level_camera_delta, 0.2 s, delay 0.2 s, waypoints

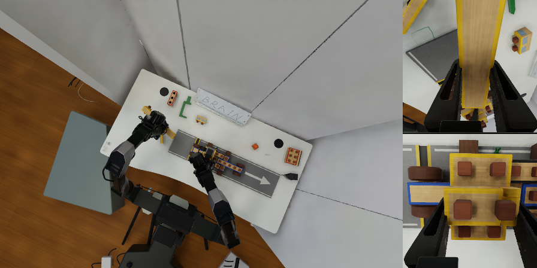R 38 1317 9, 20 87 46, 92 0 -40, 63. L -200 1277 163, 30 94 15, 61 -32 72, 31. Camera 1430, 0 99 11, 100 0 0

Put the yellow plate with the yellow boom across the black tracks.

R500506500501500500459 L500500500500500500469
